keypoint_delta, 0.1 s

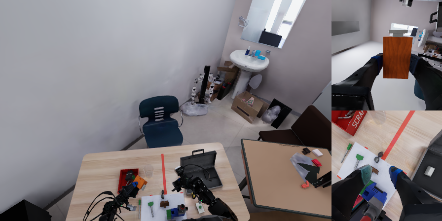R 52 1046 405, -50 79 35, 77 23 59, 28. L -165 965 365, 77 -35 53, 31 94 16, 38. Camera 1256, -1 71 70, 100 1 0

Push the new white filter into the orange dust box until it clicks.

R508525476526509527520491524 L500500500494483497505516503
